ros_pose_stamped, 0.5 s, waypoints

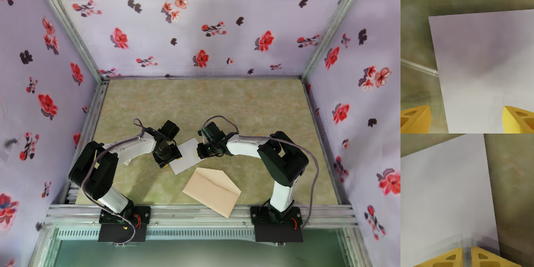R 276 -1 15, 22 47 -85, 38 -85 -37, 3. L 229 129 28, 6 -17 -98, 46 -87 17, 50. Camera -160 -8 937, 50 1 -86, 0 -100 -1
right_pose: {position: {x: 0.2761, y: -0.0013, z: 0.0152}, orientation: {x: -0.949, y: -0.162, z: -0.153, w: 0.223}}
right_gripper: {position: 0.0033}
left_pose: {position: {x: 0.2286, y: 0.1287, z: 0.0280}, orientation: {x: 0.967, y: 0.238, z: 0.007, w: 0.088}}
left_gripper: {position: 0.0498}

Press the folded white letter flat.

right_pose: {position: {x: 0.2959, y: 0.0149, z: 0.0337}, orientation: {x: -0.938, y: -0.162, z: -0.179, w: 0.248}}
right_gripper: {position: 0.0030}
left_pose: {position: {x: 0.2359, y: 0.1368, z: 0.0321}, orientation: {x: 0.955, y: 0.290, z: 0.019, w: 0.060}}
left_gripper: {position: 0.0500}
